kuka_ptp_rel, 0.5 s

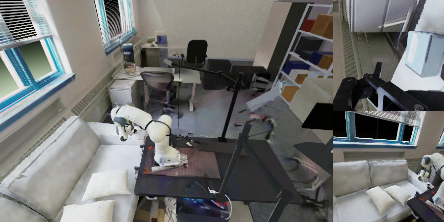R joints -16 71 -21 -91 -133 139 90, 519 -499 226, 35 -86 -38, -16 34 -93, 83. Camera -103 888 1506, 6 -81 -59, -100 -7 0

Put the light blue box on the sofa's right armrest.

PTP_REL {A1 -0.28, A2 0.02, A3 0.15, A4 0.12, A5 -0.28, A6 0.12, A7 0.28}
GRIP(82.4)
